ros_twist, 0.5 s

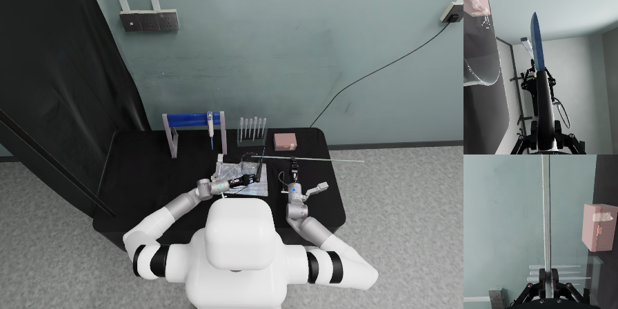R 515 -259 172, 100 -4 1, 1 1 -100, 8. L 413 -87 179, 28 -96 2, -11 -1 99, 23. Camera -136 5 1222, 54 2 -84, 3 -100 0

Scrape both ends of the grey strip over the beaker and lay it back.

right_twist: {linear: {x: 0.000, y: 0.000, z: 0.000}, angular: {x: 0.00, y: 0.00, z: 0.00}}
right_gripper: {position: 0.002}
left_twist: {linear: {x: 0.003, y: 0.054, z: -0.003}, angular: {x: 0.00, y: 0.00, z: 0.00}}
left_gripper: {position: 0.013}
